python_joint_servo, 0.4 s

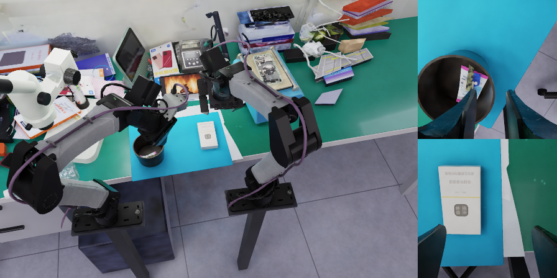R joints 23 73 56 -45 10 19, 267 -141 135, 49 1 -87, 1 -100 0, 76. L joints -42 64 50 -44 8 16, 178 48 140, 29 -46 -84, -87 -50 -3, 26. Camera -451 -8 1037, 56 -8 -83, -14 -99 0
right.servo_j([0.395, 1.281, 0.978, -0.781, 0.181, 0.334])
right.gripper.move(0.076)
left.servo_j([-0.736, 1.109, 0.865, -0.768, 0.145, 0.279])
left.gripper.move(0.026)

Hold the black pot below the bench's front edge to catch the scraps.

right.servo_j([0.395, 1.283, 0.978, -0.781, 0.181, 0.334])
left.servo_j([-0.736, 1.083, 0.894, -0.816, 0.138, 0.277])
